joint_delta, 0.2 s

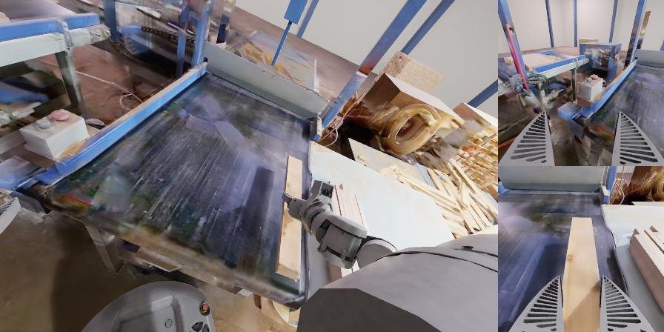R joints -113 -21 34 -152 68 -34 -49, 315 -490 90, 62 -43 -66, -56 -83 1, 68. L joints 128 -3 -8 -164 -5 17 -7, 350 253 194, 93 -2 -38, -2 -100 0, 119. Base. Head -29 51. Camera 68 -4 613, 54 -48 -69, -35 -87 33

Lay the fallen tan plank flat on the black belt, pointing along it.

R560500448497484466452460 B500500500 E500500
